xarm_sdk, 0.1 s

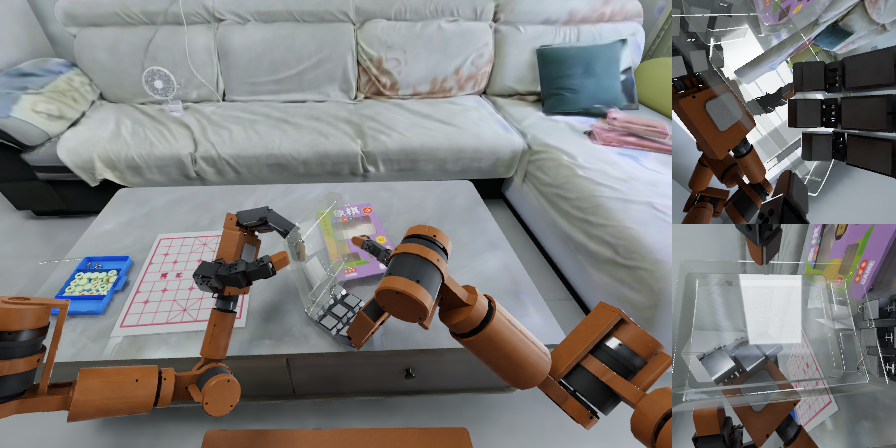R 554 -23 151, 77 54 34, 29 -77 57, 114, tips -128 -30 147, -227 -162 110, -204 -195 108, -176 -221 95. L 500 82 238, -40 -91 3, 90 -40 -16, 15, tips -135 66 122, -122 93 117, -85 107 115, -64 133 105. Base. Camera 88 1 681, 74 0 -67, -1 -100 0
right.set_servo_cartesian([554.0, -22.6, 150.9, 59.0, -47.9, 149.4])
right.set_gripper_position(850)
right.move_thumb(-128.0, -30.2, 147.4)
right.move_index(-226.7, -162.3, 110.3)
right.move_middle(-203.9, -195.0, 107.9)
right.move_ring(-175.8, -220.7, 95.3)
left.set_servo_cartesian([500.1, 81.8, 237.9, -77.8, 80.8, 168.3])
left.set_gripper_position(104)
left.move_thumb(-135.4, 65.7, 122.5)
left.move_index(-121.6, 93.3, 116.8)
left.move_middle(-85.3, 106.8, 115.2)
left.move_ring(-63.9, 132.6, 105.1)
base.move(0.0, 0.0, 0.0)

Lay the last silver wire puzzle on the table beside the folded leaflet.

right.set_servo_cartesian([555.8, -21.7, 151.4, 59.1, -47.9, 149.2])
right.move_thumb(-128.2, -30.3, 147.3)
right.move_index(-226.3, -162.2, 110.8)
right.move_middle(-203.8, -194.9, 108.0)
right.move_ring(-175.8, -220.7, 95.4)
left.set_servo_cartesian([503.4, 83.0, 240.3, -84.8, 81.1, 161.4])
left.set_gripper_position(96)
left.move_index(-122.1, 93.9, 117.5)
left.move_middle(-85.2, 106.7, 115.2)
left.move_ring(-63.5, 132.1, 104.9)
base.move(0.0, 0.2, 0.0)
